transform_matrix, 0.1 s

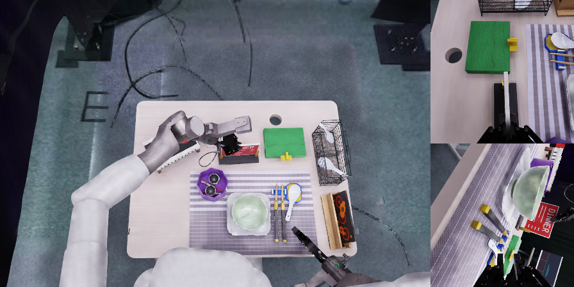R 209 -298 67, 73 52 -44, 24 40 88, 15. L 493 -113 123, 4 -64 -76, -100 -7 0, 6. Camera 74 -17 1281, 35 -1 -94, -1 -100 1
right matrix: -0.636 0.240 0.733 0.209 0.753 0.400 0.522 -0.298 -0.168 0.884 -0.435 0.067; gripper: 0.015
left matrix: 0.053 -0.998 0.044 0.493 -0.763 -0.069 -0.643 -0.113 0.644 0.001 -0.765 0.123; gripper: 0.006

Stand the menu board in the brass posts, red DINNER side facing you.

right matrix: -0.635 0.240 0.734 0.209 0.754 0.400 0.522 -0.298 -0.168 0.885 -0.435 0.067; gripper: 0.016
left matrix: 0.055 -0.998 0.043 0.493 -0.763 -0.070 -0.642 -0.112 0.644 0.003 -0.765 0.116; gripper: 0.000
